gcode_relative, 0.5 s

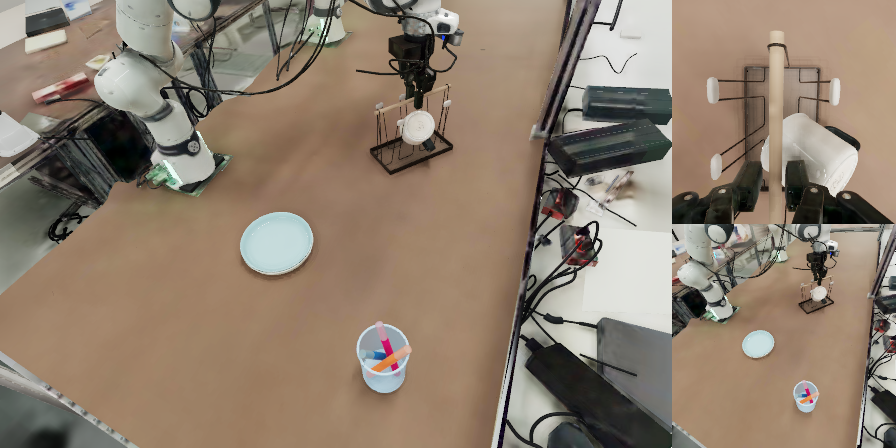R 624 326 176, -1 -1 -100, 80 -60 0, 20. Camera 889 -582 738, -36 56 -75, 89 43 -11

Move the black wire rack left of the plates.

G91 G1 X0.0 Y-0.3 Z0.5 A0.1 B0.0 C0.2 S0.0
